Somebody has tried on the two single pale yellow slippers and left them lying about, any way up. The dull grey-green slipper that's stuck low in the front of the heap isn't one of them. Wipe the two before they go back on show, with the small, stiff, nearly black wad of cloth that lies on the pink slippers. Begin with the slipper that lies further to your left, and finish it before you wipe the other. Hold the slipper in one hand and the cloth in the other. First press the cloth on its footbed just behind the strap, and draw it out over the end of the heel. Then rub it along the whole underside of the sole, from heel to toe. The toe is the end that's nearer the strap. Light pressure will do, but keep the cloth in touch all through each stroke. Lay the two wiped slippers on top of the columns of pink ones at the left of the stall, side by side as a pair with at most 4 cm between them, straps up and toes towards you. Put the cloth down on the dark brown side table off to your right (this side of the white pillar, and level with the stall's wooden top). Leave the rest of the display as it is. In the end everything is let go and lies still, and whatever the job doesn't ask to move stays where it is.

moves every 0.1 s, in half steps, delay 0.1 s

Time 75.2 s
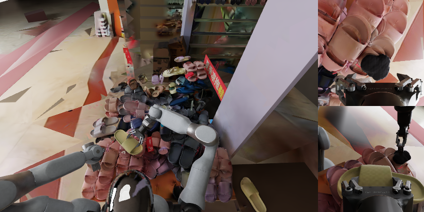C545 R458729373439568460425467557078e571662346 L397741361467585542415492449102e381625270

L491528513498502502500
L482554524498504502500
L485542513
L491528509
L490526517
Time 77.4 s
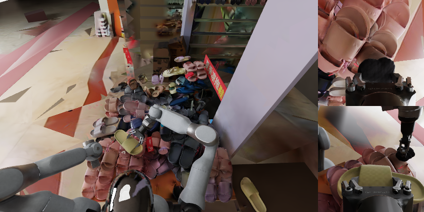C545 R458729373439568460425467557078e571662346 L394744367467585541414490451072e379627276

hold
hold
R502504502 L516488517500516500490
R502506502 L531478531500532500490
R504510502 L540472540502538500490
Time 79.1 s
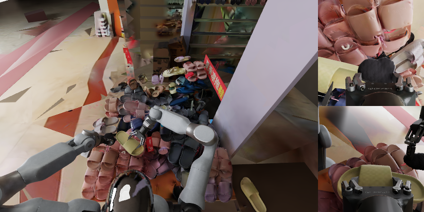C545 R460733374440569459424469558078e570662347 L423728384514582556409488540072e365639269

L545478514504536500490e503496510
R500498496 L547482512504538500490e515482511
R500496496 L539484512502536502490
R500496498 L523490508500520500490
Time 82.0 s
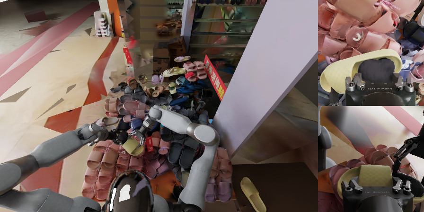C545 R460731372440569460424468557077e570658345 L446731388544579542450482585072e372634282

R496494498 L485506507
R496496498 L470504521
R498496498 L459506530
L451508535
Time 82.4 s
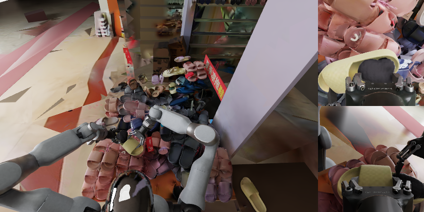C545 R459730372440569460424467557077e570658345 L444730391545579542451483585072e371634283

L451508533
L449508533
L449508535
L449510535
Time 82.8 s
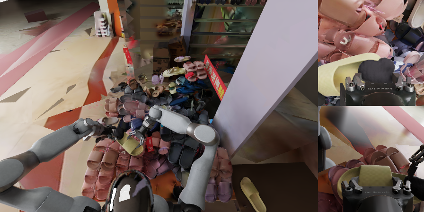C545 R459730372440569460424467557077e570658345 L436729398545579542451483585072e371636286

L449510535
L449510533
L449510533
R498494504491506507490 L447490531
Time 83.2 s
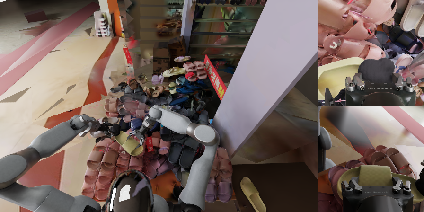C545 R459730372440569459424467557077e571659345 L428729405545579542451483585072e371637289

R499486508481512516490 L443468530
R503492512483510512490 L456472522
R508500517481512510490 L472468523501496490490
R502490518475514514490 L478466522502496480490
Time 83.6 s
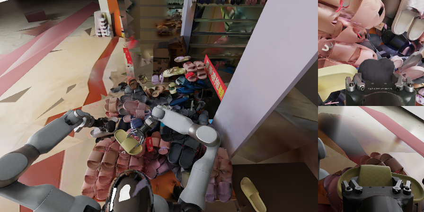C545 R458725373431558456431466564077e574663346 L421724408545579542450484585072e370638290

R506486526471518517490 L475462532506494473490
R505484528469518517490 L483468530505494469490
R505482528469516517490 L490472527505496467490
R505482528469516517490 L494474525507496467490
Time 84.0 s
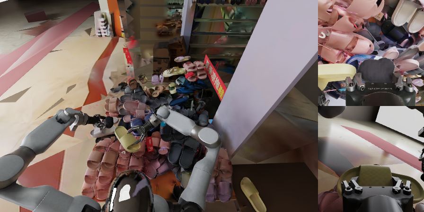C545 R456717377418535455445472578077e578671347 L418717414560566546444493583072e364646290

R503478530469516517490 L496476526507494467490
R503478530469516517490 L498478524505496465490
R503478530469514517490 L500480522505496467490
R503478532469514517490 L500480524507494467490
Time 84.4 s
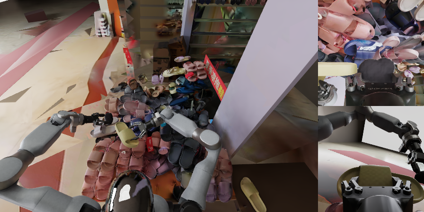C545 R456708382410512459457483589077e581679348 L418712419572547550441504581072e358655292

R503478534469514517490 L504480522507496467490
R503478534469514517490 L502484520505496467490
R503478534469514517490 L502482520505496465490
R501478534469512517490 L502482520507494465490
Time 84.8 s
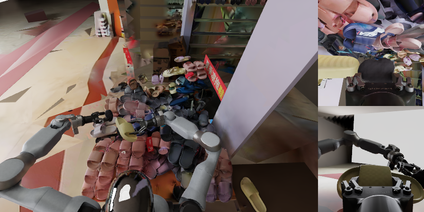C545 R456701388406493466466494594077e583685348 L419709423579529554441513580072e355662293

R501478532467512517490 L502484518507494467490
R499478534467512517490 L503484516505496467490
R501478532470510519490 L505482516505496467490
R499478532470510519490 L503482516505494469490
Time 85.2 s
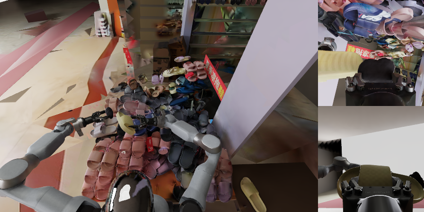C545 R456690397407470480476512596077e585691348 L419704427581504558443525578072e353670297

R499482534467510517490 L505484514505494467490
R497480534469510517490 L509484511505496467490
R497482534470510519490 L509486511505496467490
R497482532470508519490 L507484511505496469490
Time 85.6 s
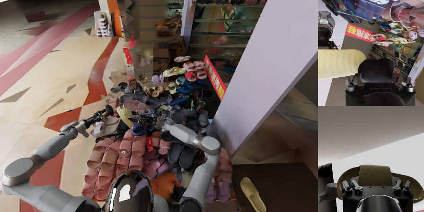C545 R456683404411455495480528594077e585695348 L420700430578485561446534577072e352675300

R495500515481504510490e494496505 L509494505502498482490
R493502513485502507490e490490505 L511492505502498484490
R489498515483502508490 L511484509504498482490
R490498517483504510490 L513492507502500482490
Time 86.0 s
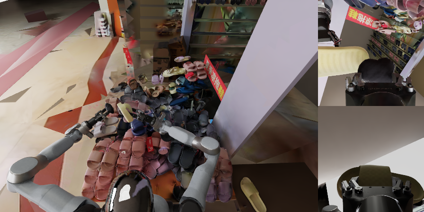C545 R456678410417445507481539590077e584696348 L420698432572471563449540576072e353678303

R493508507490502505490 L508494503503500490490
R490512505490500505490e487494507 L506494503503498492490
R493508511491500507490e485490507 L507492505501498490490
R488510503492498503490 L510494503501500490490e499518506
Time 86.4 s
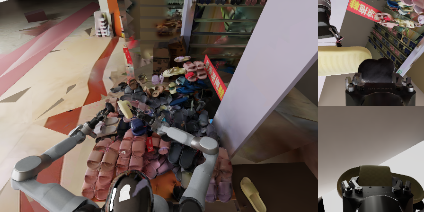C545 R456675414422440514480546587077e583697349 L421696433568464564452544576072e353681306

R490510505492500503490 L508494501501500492490e498518504
R492510505494500503490 L502496504501498492490
R492512501494498503490 L500496504501498492490
R492512505494498503490 L506496501501500494490
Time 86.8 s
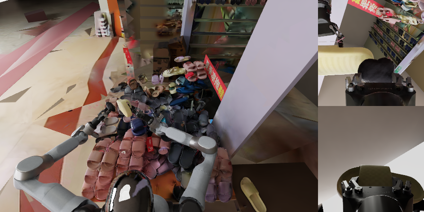C545 R456674415424438517479548585077e581697350 L421696434566460564454545576072e353683307

R492512505494500503490 L508494501501500494490
R492514501e494498503 L506496501
R494516497e496496502 L506500499
R491516493 L506498499
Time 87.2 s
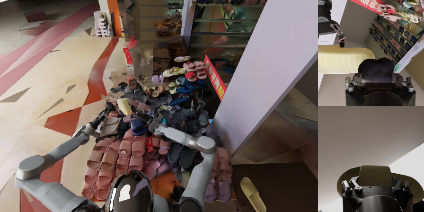C545 R456674417426436520479550584077e580698350 L422695434564457564455546576072e354684308

R493514495 L504498500
R493516495 L504498500
R496512496
R496508498
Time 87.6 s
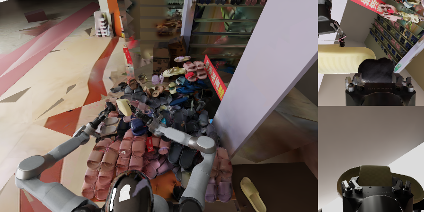C545 R455675417425436519479550584077e580697350 L422695434564457564455546576072e354684308

R498506498
R500504500
hold
hold
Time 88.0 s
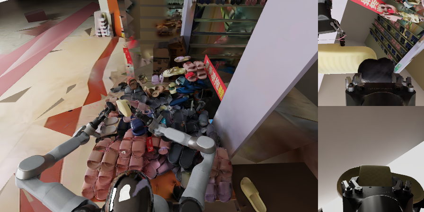C545 R455675416425437519478551583077e580697350 L422695434564457564455546576072e354684308

hold
L511494507
L519488514
L524490516
L519496514
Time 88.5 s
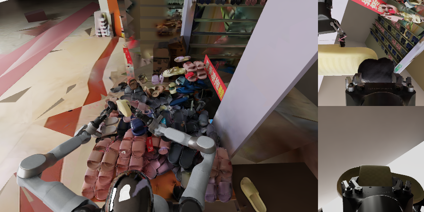C545 R455675416425437519478551583077e580697350 L426693436564457563456546577072e355683310

L517500514
L518500516
L511500509
R498500496 L504500504e498512500
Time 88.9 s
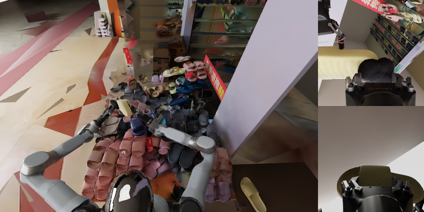C545 R455675417425437519479551584077e580697350 L429693438564457563456546577072e357683312

R495500494 L505494493e491512489
R495500494 L510488483
R496500496 L521478468
L530470457
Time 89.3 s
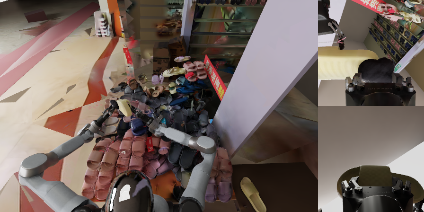C545 R455675417425437519479551584077e580697350 L430692436563457565454547576072e355684309

L536466450
L539464446
L545462442
L545464442e482510459
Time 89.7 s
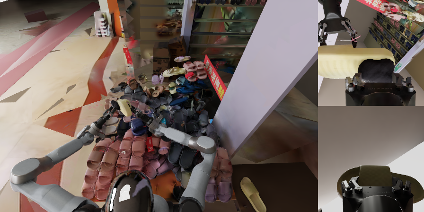C545 R455675417425437519479551584077e580697350 L435685427563457565454547575072e351683302

L543464444e482516459
L543462444
L543462442
L545460440502506500490
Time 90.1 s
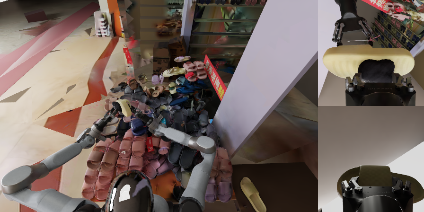C545 R455675417425437519479551584077e580697350 L440679418562457565454547575072e348684294

L547464439502506500490
L547466441
L547466441
L549464439
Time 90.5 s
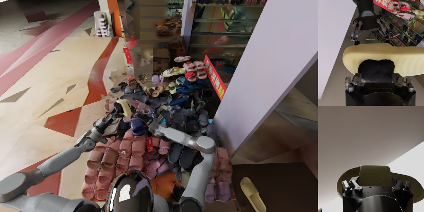C545 R455675417425437519479551584077e580697350 L446672409562457565454547575072e346686287

L549464439500506502490e491520473
L550462437502506502490e494520474
L549466439502506502490
L545474446500506502490
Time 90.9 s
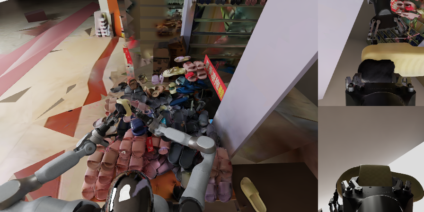C545 R455675417425436519478551584077e580697350 L451666401562457565454547575072e345688283

L538476454502506502490
L522484458502506502490
L511490463
L501492472
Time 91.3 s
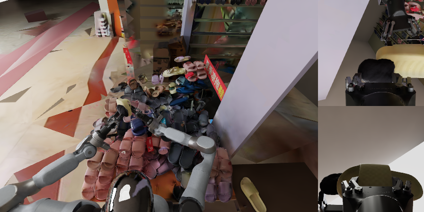C545 R455675416425437519478550584077e580697350 L455663394564457564455547576072e344690279

R502502504 L498492480
R505500506 L495492486
R505500506 L493494489
R504500504 L491494491
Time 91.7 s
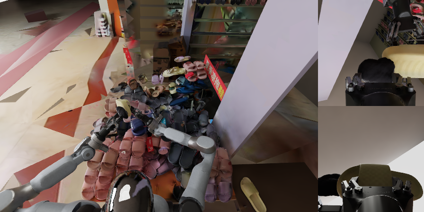C545 R454676416425437518478551583077e580697351 L455662390565457563456546577072e344693275

R504500504 L491494493
R504500504 L491494493
R504500504 L493496493
R504500504 L496496496
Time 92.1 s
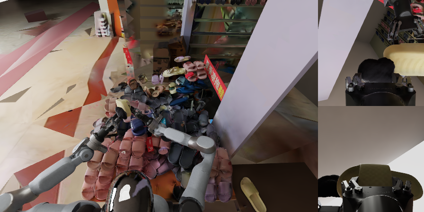C545 R454676416425437518478551583077e580697351 L454661388565457563456546577072e343694273

L496498500
L496498500
L496498500
L496498500
hold
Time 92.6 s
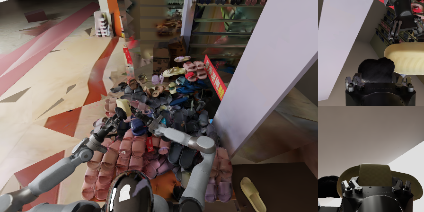C545 R455676416425437519478551583077e580697350 L454661388565457563456546577072e343695272

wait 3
R485524489505500485490 L492486497502502500490
R472550479511500471490 L483474494502504500490
R480534482510498479490 L484476496
R478528478512498479490 L486484499502502500490
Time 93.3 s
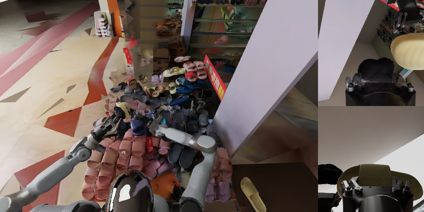C545 R452682414418445516484549586077e581694350 L452658387566457562457546578072e343696270

R463542469515498470490 L490486501502506500490
R456546462517496466490 L484484505
R454542458519496468490 L487488507502504500490
R467524471512496481490 L492494505
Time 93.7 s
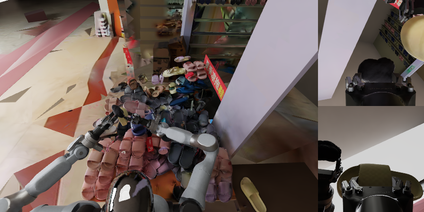C545 R444692408407464509493541591077e580687350 L450655387568456558460545580072e343697270

R465522469510496481490 L493496509500504500490
R456534462515498470490 L497498506500506500490
R467520467512496479490 L497498506
R467520465512496481490 L497500508500504502490
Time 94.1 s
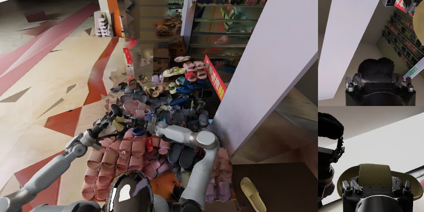C545 R438696402403477505497533594077e578679349 L449655388569456557462544581072e343696270

R458538462515496472490 L497502508498506502490
R465522465510496479490 L495500509
R465520467512496479490 L497498506500504500490
R458536462515498472490 L499500506500506500490
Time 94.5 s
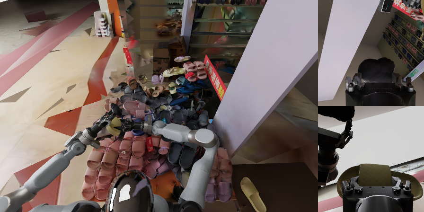C545 R433702398401490503500527596077e575672349 L448655389571457555464545582072e343696271

R467522465512496481490 L495502509
R466522463512496481490 L495504507498504502490
R460538464515498472490 L497506506498506502490
R466524461512496479490 L495502509
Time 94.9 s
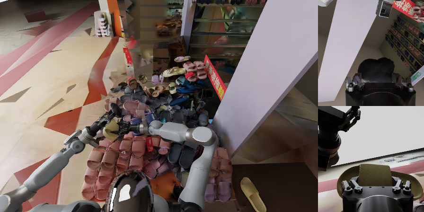C545 R425709391400509502503516599077e569664348 L448655389574457552467544583072e343695272

R468524463514496479490 L497504506498504502490
R462538463517498472490e467466493 L496506504496506502490
R466524463512496481490e478480498 L494502505
R469522465512496481490 L494500503
